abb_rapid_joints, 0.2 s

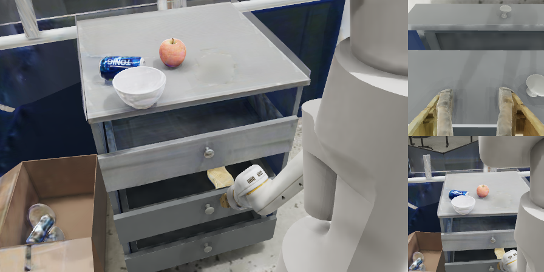R joints -17 48 55 117 -108 49 -69, 529 -120 -401, 56 -3 -83, 5 100 0, 56. Camera -152 233 514, 72 -27 -64, -35 -94 0
MoveAbsJ [-17.3,48.4,54.5,117.2,-108.5,48.9,-68.9], vmax, fine, tool0;
g_MoveTo 55.6;

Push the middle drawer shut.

MoveAbsJ [-16.4,48.6,53.4,115.5,-107.8,48.0,-70.0], vmax, fine, tool0;
g_MoveTo 55.3;
